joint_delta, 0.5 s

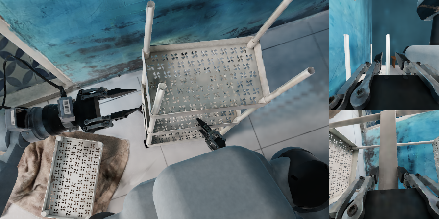R joints -127 69 17 115 -85 -2 33, 206 -108 314, 93 34 -17, 19 -5 98, 45. L joints -48 0 88 -126 -99 -10 63, 255 65 770, -12 -96 24, -99 14 5, 37. Camera 110 46 1458, 15 -5 -99, -32 -95 0

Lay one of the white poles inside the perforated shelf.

R500500500500500500500455 L493471493482492493460501
